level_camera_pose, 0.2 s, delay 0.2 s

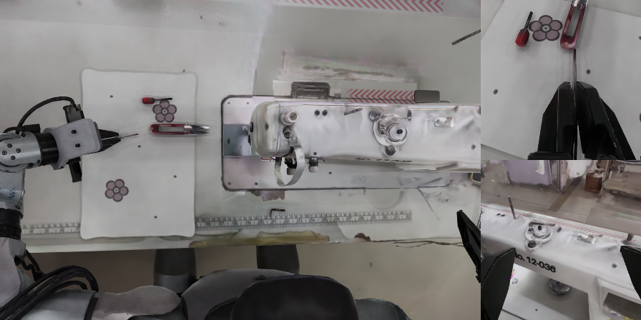R 388 444 -55, -36 28 89, 93 3 37, 82. L -110 710 38, 77 62 18, 23 -1 -97, 4. Camera 752, 15 99 0, 99 -15 0
R597611236464528589593503537082 L473677260577562518523499403004

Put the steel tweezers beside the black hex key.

L479671254584553513516498401000
